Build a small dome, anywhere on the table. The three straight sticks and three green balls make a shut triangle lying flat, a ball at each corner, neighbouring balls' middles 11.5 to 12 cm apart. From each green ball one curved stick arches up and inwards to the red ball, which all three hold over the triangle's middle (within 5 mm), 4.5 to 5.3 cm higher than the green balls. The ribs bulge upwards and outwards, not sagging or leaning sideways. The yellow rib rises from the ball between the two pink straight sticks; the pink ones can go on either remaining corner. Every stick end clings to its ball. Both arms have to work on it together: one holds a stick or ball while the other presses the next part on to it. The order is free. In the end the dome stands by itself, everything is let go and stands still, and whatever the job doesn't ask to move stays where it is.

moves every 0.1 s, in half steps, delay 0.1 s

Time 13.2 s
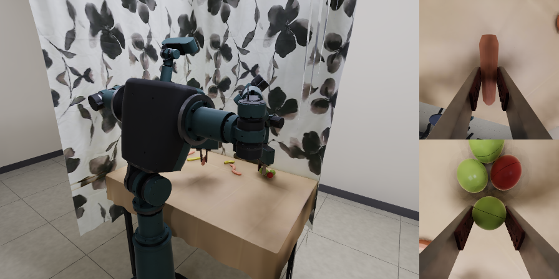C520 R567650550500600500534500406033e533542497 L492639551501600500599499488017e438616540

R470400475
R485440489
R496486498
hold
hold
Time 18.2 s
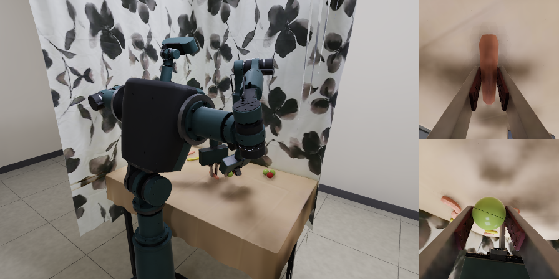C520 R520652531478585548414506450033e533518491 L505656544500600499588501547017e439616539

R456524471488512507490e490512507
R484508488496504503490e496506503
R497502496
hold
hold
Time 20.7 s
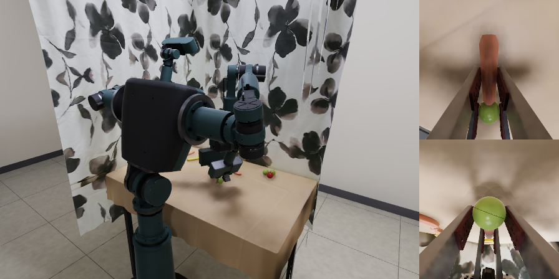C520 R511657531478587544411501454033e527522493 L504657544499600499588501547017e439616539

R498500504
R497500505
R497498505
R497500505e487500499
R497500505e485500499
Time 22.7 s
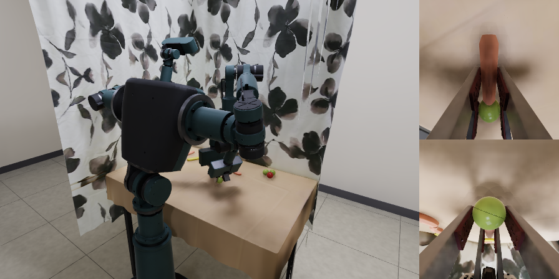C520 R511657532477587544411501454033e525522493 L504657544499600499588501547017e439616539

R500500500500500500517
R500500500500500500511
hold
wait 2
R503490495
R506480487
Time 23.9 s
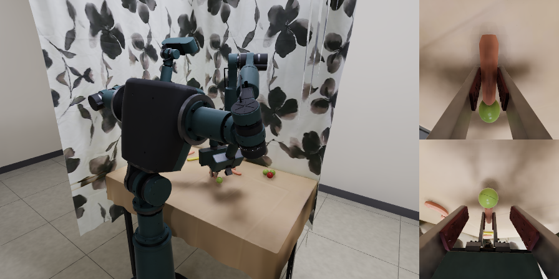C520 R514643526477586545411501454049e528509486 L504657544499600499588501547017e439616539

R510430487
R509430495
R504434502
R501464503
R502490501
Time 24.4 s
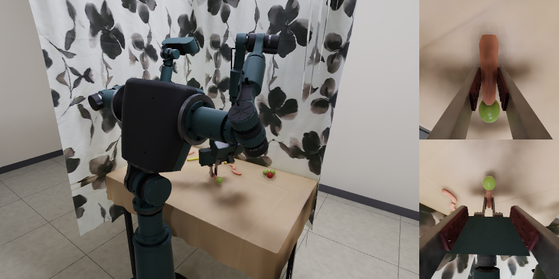C520 R515627525477586545411501454049e533495476 L504657544499600499588501547017e439616539

hold
hold
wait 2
R503502504e499502502
R514504518501500498500e499506506
R526508534504500495500e501512512
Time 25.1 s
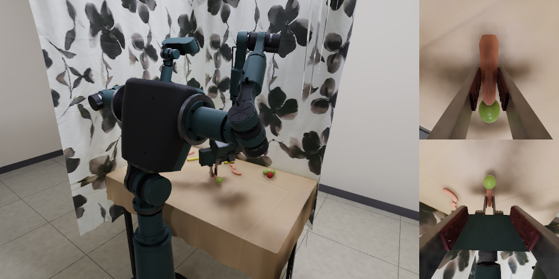C520 R516628525478587545411501454049e533496476 L504657544499600499588501547017e439616539

R538510546507498494500e503520517
R551514557507496494500e503526521
R559518563506494492500e503532526
R565520564505492489500e503536528
R566522562503490488500e502540529
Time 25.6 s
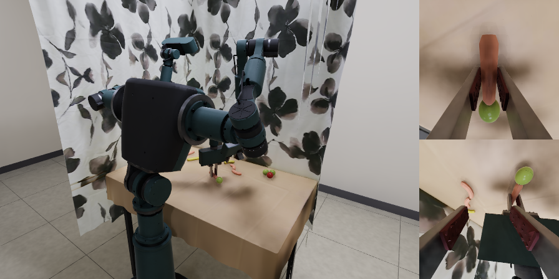C520 R531632541482585549413510451049e534503481 L504657544499600499588501547017e439616539

R568526558501486487500e502544529
R567530549498482486500e502548529
R569532541495480482500e501548527
R566534533491480481500e499548526
R563536525488480479500e500550524
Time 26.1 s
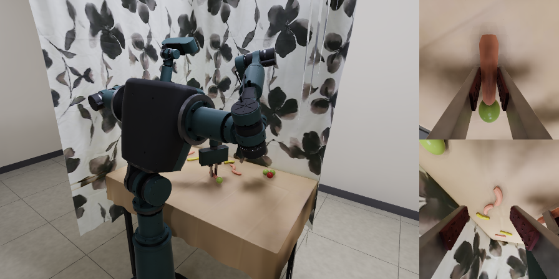C520 R550639554488589544424520438049e534515489 L504657544499600499588501547017e439616539

R559536516486478478500e499548522
R559532510484480477500e498548519
R559530506482480476500e496544518
R555526501482482476500e496542514
R548522501484486477500e495536511
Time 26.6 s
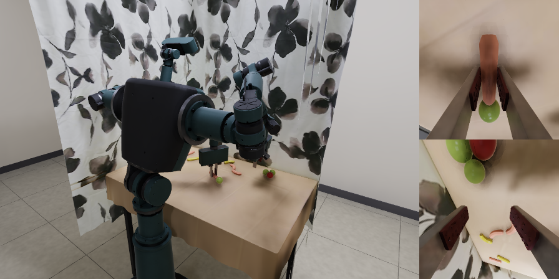C520 R566647557501596529441524423049e534526494 L504657544499600499588501547017e439616539

R542516500488486479500e496532509
R533510500490490484500e497524505
R524508500493494488500e500518504
R515504501495496491500e499510502
R504502500e499504502
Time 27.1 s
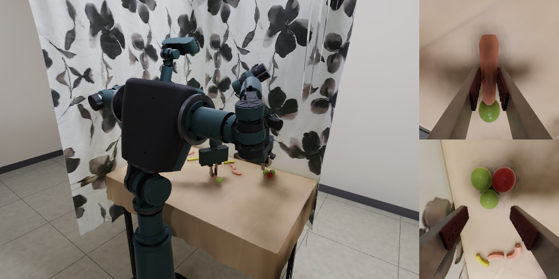C520 R575650557513597521451525416049e533533495 L504657544499600499588501547017e439616539

hold
hold
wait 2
R502512501
R504524502
R504528502
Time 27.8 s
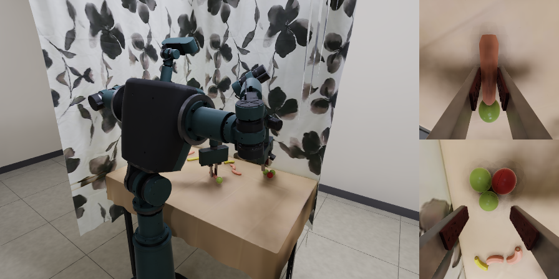C520 R574653557513597521452524416049e534535496 L504657544499600499588501547017e439616539

R504522502
R503522504
R504526506
R503522504
R503518504
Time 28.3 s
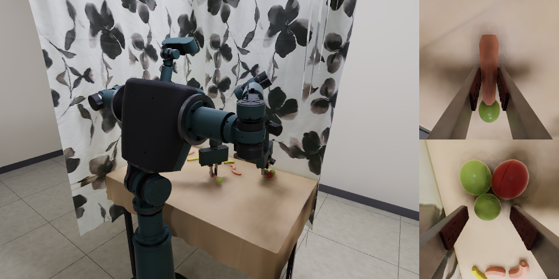C520 R575659558513597521452524416049e536540497 L504657544499600499588501547017e439616539

R503516504
R502510501
R502506501
R500502500500500500486
R500502500500500500486
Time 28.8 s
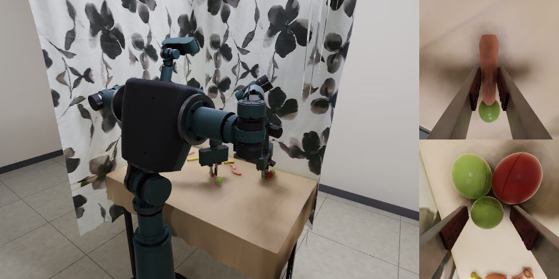C520 R575661559513597521452524416040e537542497 L504657544499600499588501547017e439616539

R500500500500500500495
hold
hold
hold
R502500501500500500485
R500500500500500500485
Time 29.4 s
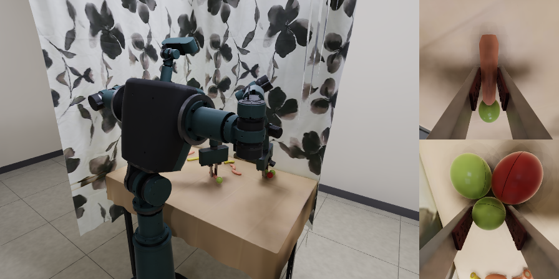C520 R575661559513597521452524416033e537542497 L504657544499600499588501547017e439616539

R500500500500500500488
R500500500500500500488
R500500500500500500488
R496490503
R496478503
R487444499
R477414492
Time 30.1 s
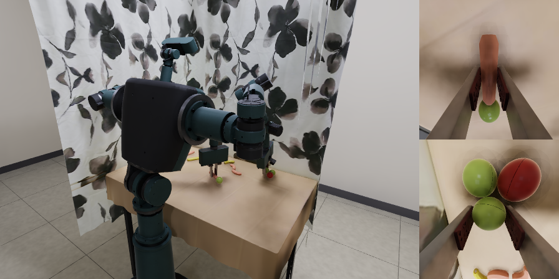C520 R575655559513597521451524417033e534538496 L504657544499600499588501547017e439616539

R473402483
R472398480
R484442488
R496484498
hold
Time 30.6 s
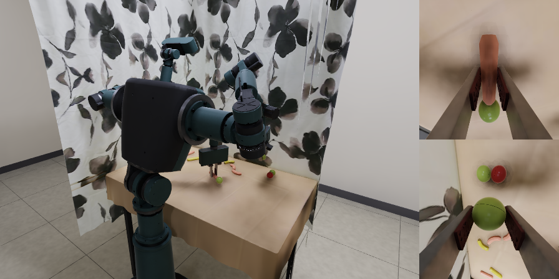C520 R569637556513597521451525416033e526523492 L504657544499600499588501547017e439616539

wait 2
Le500502500
L500500500500504500490e500502500
L500500500500510500490e500502500
L500500500500516500490e500500500
L500500500500520500490e500500500
L500500500500524500490e499500502
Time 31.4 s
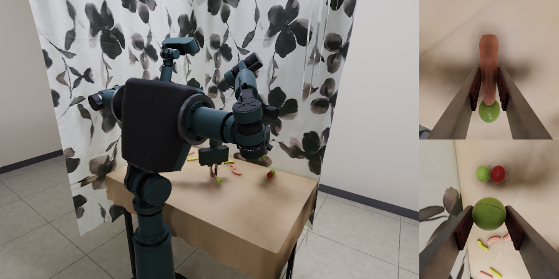C520 R569637556513597521451525416033e526523492 L504656544500600499593501536017e439616539

L500500500500528500490e499500502
L500500500501532498490e500500500
L500500500501534498490e500500500
L500500500500536500490e502498501
L501500498500540500490e502498501
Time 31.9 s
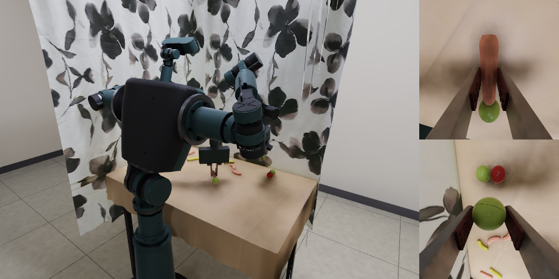C520 R569637556513597521451525416033e526523492 L505656544500600499600500505017e439616539

L501500498500544500490e502498501
L500500500500546500490e502498501
L500500500500546500490e502498501
L500500500502548501490e502498501
L502498501502548501490e502498501
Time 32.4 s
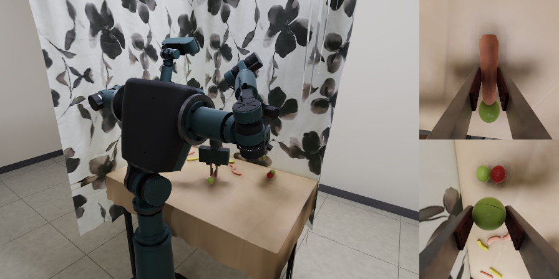C520 R569637556513597521451525416033e526523492 L505656543500600499592500461016e439616540

L502498501500550500490e502498501
L500500500500552500490e502500501
L501500498500552500490e502500501
L501500498500550500490e502498501
L500500500500550500490e502498501
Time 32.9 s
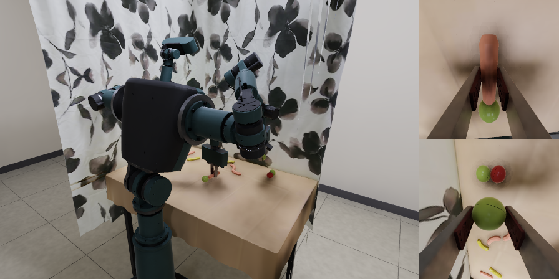C520 R569637556513597521451525416033e526523492 L505656543499600500562500421016e439615540

L500500500499550502490e502498501
L500500500499548502490e502498501
L500500500500546500490e502500501
L501500498500544500490e500500500
L500500500500544500490e502498501
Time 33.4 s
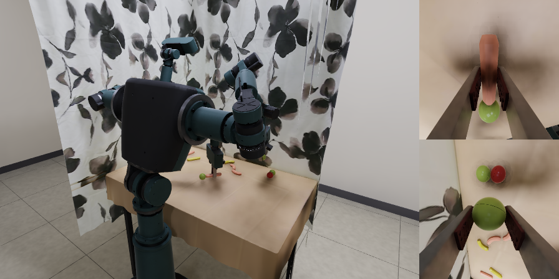C520 R569637556513597521451525416033e526523492 L505656544498600500520501402016e440615540

L500498500500542500490e502498501
L500500500500538500490e502498501
L500500500500536500490e502498501
L500500500501532503490e502498501
L501500498501528503490e504496502
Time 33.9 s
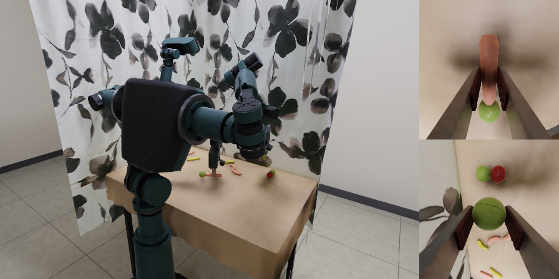C520 R569637556513597521451525416033e526523492 L505656543498600501483501401016e440615540

L501500498500526500490e500500500
L500500500500522500490e500500500
L500500500500516500490e500500500
L500500500500510500490e500500500
L500500500500506500490e500500500
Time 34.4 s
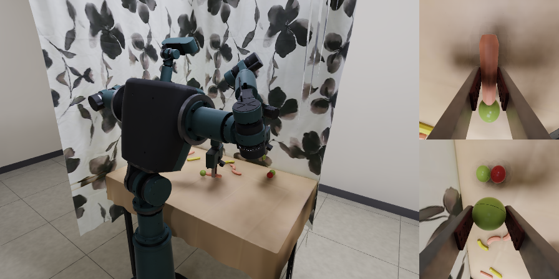C520 R569637556513597521451525416033e526523492 L505656543498600501465501406016e440615540

Le500498500
hold
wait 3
R493508497500500504490e504500500
R468524483498498514490e508504502
R437542469497496525490e509506504
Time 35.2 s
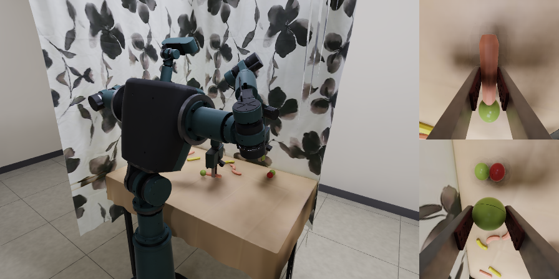C520 R566639554509597521451522416033e526524493 L505656543498600501464501407017e440615540

R413552459498496537490e514510504
R396554453500498542490e517514506
R387548454503498546490e519514507
R389536459506500545490e521516508
R397526465509504542490e520516505
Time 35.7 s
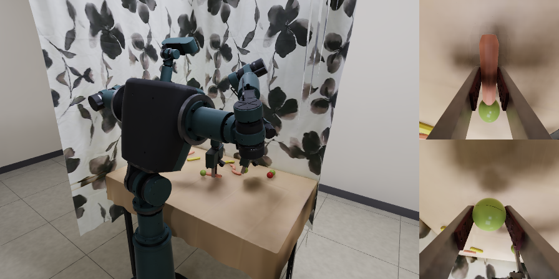C520 R538652543470593522450505414033e530527494 L505656543498600501464501407017e440615540

R413516473513504535490e517514506
R431508479511506527490e516512503
R453504487509506519490e512508503
R475502493506506511490e506506501
R491500496e502500501
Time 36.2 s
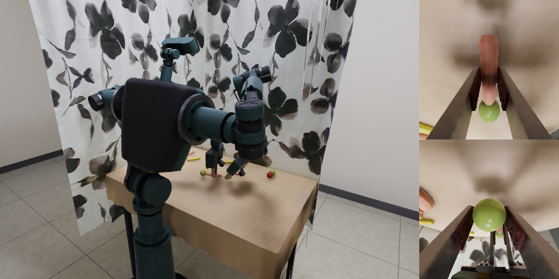C520 R522655538451581532446501416033e534530495 L505656543498600501464501407017e440615540

hold
hold
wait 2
R495504502e496502500
R483510503e490508502
R480512504e490506502
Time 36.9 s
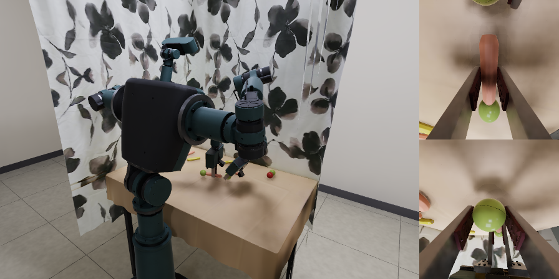C520 R521656538451581532445500417033e534530495 L505656543498600501464501407017e440615540

R490506502e495504502
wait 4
R497500501
R496502503
R496502503
R496502503
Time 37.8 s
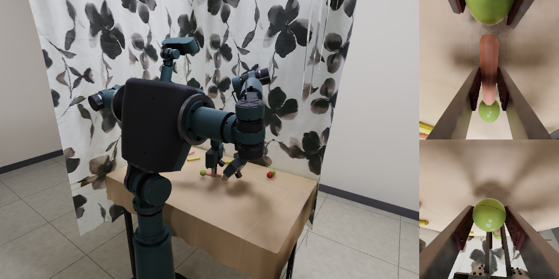C520 R519657538451581532445500416033e533531496 L505656543497600501464500407017e440615540

R496502503
hold
R496502500
R495502502
R495500502
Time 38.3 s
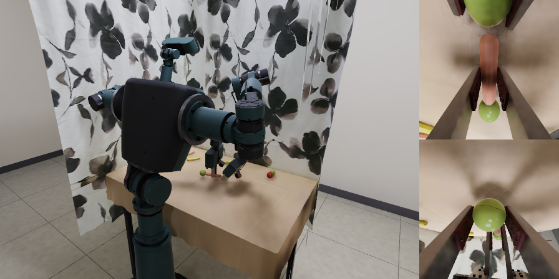C520 R518657539451581532445500417033e532532496 L505656544497600502464501407017e440615541

R495500502
hold
R496500500
R496500500
R495498502
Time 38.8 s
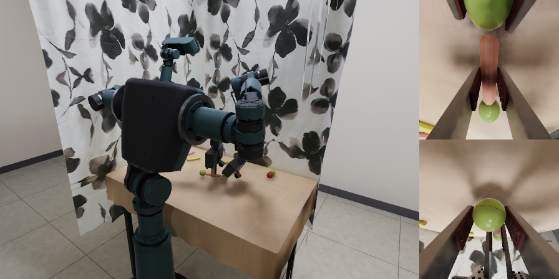C520 R518657539452581532445500417033e532532496 L505656544497600502464501407017e440615541

R495500502
R495500502
R495500502
R495500502
R500500500
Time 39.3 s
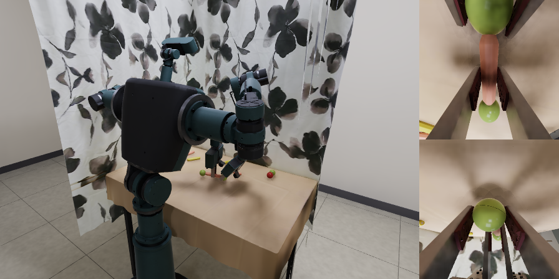C520 R516658539452581532445500417033e531532496 L504657544497600502464501407017e440615541

R500500500
hold
hold
R500500500
R503500499
R504500497
R504500497
R504500500
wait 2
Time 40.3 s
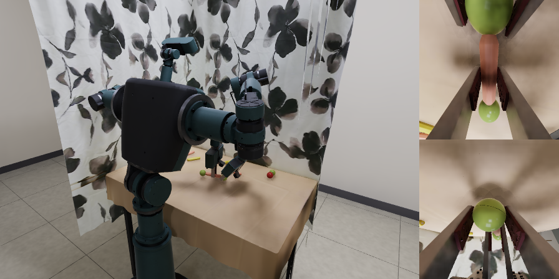C520 R517657539451581532445500416033e531532496 L505656544497600502464501407017e440615541

hold
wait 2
R500500500500500500517
R498500499500500500517
R500500500500500500510
hold
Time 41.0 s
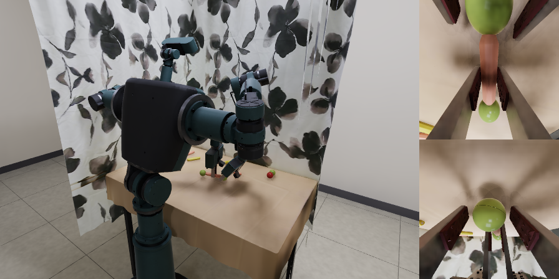C520 R517657539451581532445500416049e531531496 L505656544497600502464501407017e440615541

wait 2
R504490495 L500510500499500497490
R511480492 L500520500496500494490
R512478493 L499520502
R511480494 L497516501
R511480496 L500508500
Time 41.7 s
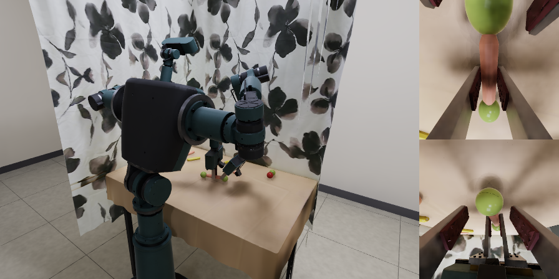C520 R519653538451581532445500416049e532528495 L506659543501600500464500407017e438617540

R510480493 L500504500e501500485
R510480493 L500502500500500500514e501498483
R509480495
R509478495 L500500500500500500513
R507476494
